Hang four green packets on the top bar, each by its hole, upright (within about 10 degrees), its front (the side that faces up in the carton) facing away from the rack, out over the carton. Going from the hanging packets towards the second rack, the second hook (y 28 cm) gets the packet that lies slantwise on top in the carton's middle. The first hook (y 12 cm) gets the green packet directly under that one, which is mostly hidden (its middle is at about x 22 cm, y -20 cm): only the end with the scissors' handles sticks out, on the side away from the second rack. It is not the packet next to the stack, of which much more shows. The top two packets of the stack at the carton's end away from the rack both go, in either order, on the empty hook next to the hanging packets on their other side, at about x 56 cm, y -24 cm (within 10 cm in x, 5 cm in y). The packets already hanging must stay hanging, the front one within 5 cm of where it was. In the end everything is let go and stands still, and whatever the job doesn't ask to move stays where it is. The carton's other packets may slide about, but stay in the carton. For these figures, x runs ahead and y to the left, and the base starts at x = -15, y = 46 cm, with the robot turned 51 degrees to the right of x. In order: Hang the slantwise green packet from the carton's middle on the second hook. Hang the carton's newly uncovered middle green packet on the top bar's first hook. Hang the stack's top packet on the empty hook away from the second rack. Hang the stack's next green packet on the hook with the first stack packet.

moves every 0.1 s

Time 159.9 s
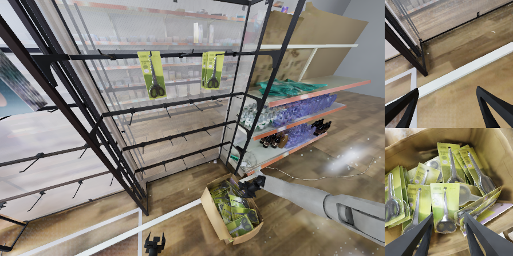C535 R595732350452588502506501600049e648613271 L432779302486537592596528503089e460655228 E491535

R510517489497500496500e497508496
R505510494e498506498
R501505499e499504499
R499503501
R498502502
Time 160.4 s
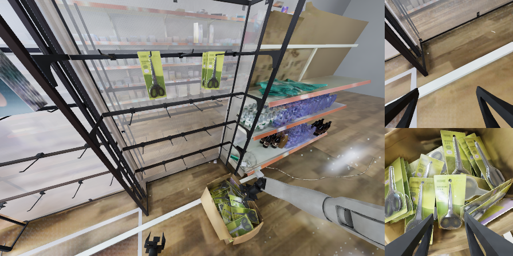C535 R599736347455590499506504600049e647615270 L432779302486537592596528503089e460655228 E491535

R498501502
R498502501
R499502502
R499502501
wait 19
R499504500500500499484
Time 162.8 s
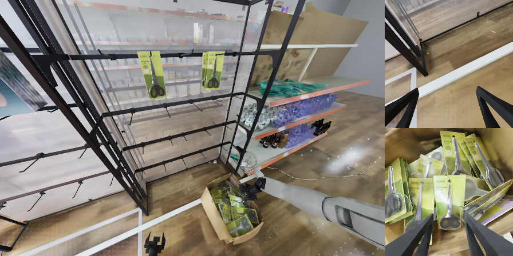C535 R598737347456590499506504600049e647615270 L432779302486537592596528503089e460655228 E491535

R498507500500499499484
R496509500500499500492
R496509501
R497508500
R498507501
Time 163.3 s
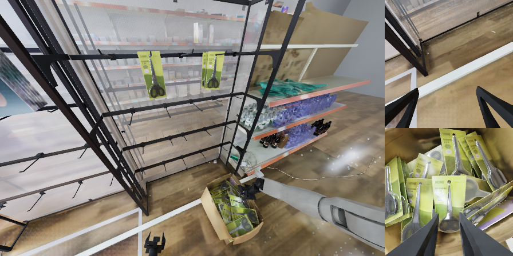C535 R597739347456590499505504600032e644617271 L432779302486537592596528503089e460655228 E491535

R498508501500500499500
R497509501
R496509500
R497508501500499500500
R498508501
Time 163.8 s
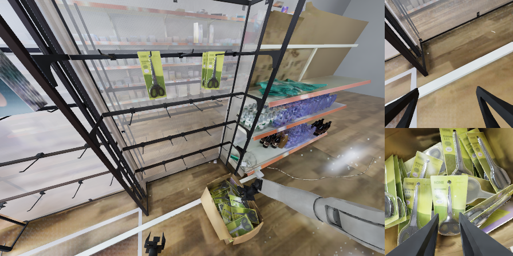C535 R597743347457590499505504600032e642619272 L432779302486537592596528503089e460655228 E491535

R497508502
R496508501499499499500
R496508501
R495506502
R496507502
